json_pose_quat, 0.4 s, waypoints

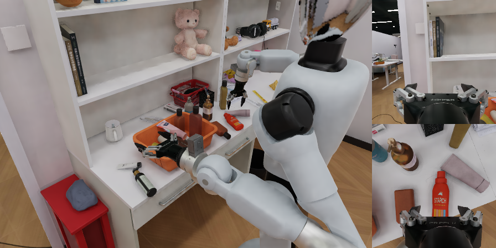R 459 -434 128, 13 -6 -99, -44 -90 0, 86. L 411 291 325, 100 -6 -5, -6 -100 -5, 102. Camera -159 778 835, 54 -66 -53, -78 -63 0
{"right": {"position": [0.459, -0.434, 0.128], "rotation": [0.015, 0.972, -0.225, 0.071], "gripper": 0.086}, "left": {"position": [0.411, 0.291, 0.325], "rotation": [0.004, 0.725, -0.038, 0.688], "gripper": 0.102}}

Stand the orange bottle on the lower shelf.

{"right": {"position": [0.458, -0.446, 0.126], "rotation": [0.014, 0.971, -0.236, 0.043], "gripper": 0.085}}
